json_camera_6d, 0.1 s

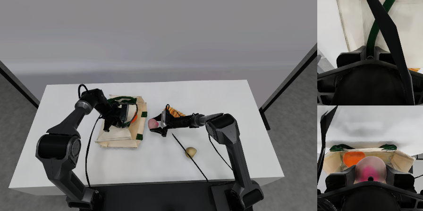R -30 106 1013, -92 12 38, -11 83 -54, 57. L -192 90 893, 25 55 80, 23 -84 50, 15. Camera 987, 0 -54 -84
{"right": {"position": [-0.030, 0.106, 1.013], "rotation": [0.383, 0.538, 0.751, -0.111, 0.834, -0.540], "gripper": 0.057}, "left": {"position": [-0.192, 0.090, 0.893], "rotation": [-0.940, -0.062, 0.336, 0.233, -0.836, 0.497], "gripper": 0.015}}

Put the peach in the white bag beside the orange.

{"right": {"position": [-0.064, 0.116, 1.014], "rotation": [0.353, 0.522, 0.776, -0.013, 0.832, -0.554], "gripper": 0.035}, "left": {"position": [-0.192, 0.090, 0.893], "rotation": [-0.940, -0.062, 0.336, 0.233, -0.835, 0.498], "gripper": 0.000}}
